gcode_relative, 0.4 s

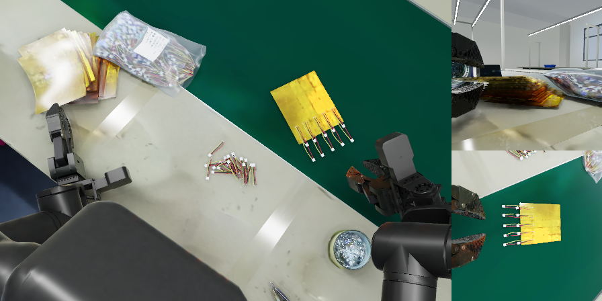R 469 -149 108, 24 44 -87, 88 -48 0, 23. L 193 457 56, 62 78 -8, -5 -7 -100, 25. Camera 155 -38 1164, 17 12 -98, 60 -80 0

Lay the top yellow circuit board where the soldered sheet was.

T1 G91 G1 X0.0 Y0.0 Z0.0 A0.0 B0.0 C0.0 S24.1
T2 G91 G1 X-0.6 Y-0.4 Z0.2 A0.0 B0.0 C0.0 S0.0
